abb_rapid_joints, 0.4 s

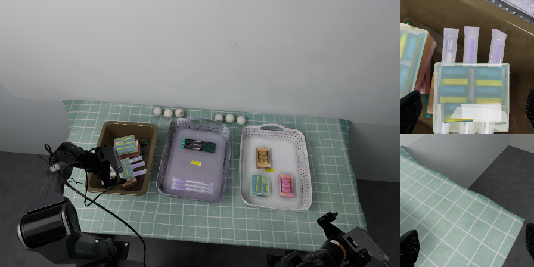R joints -61 24 -17 14 34 -13, 118 -445 183, 51 -64 -57, -78 -62 -1, 100. L joints 26 91 -51 -35 61 103, 282 306 115, 24 -44 -87, -87 -49 0, 99. Camera -30 0 980, 49 2 -87, 8 -100 2
T_ROB_R: MoveAbsJ [-60.6,24.0,-16.6,13.8,33.6,-12.7], vmax, fine, tool0;
T_ROB_R: g_MoveTo 99.8;
T_ROB_L: MoveAbsJ [25.9,91.1,-51.4,-35.2,61.0,103.3], vmax, fine, tool0;
T_ROB_L: g_MoveTo 98.7;

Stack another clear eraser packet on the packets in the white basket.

T_ROB_L: MoveAbsJ [24.2,92.7,-49.2,-36.7,56.4,104.0], vmax, fine, tool0;
T_ROB_L: g_MoveTo 99.4;
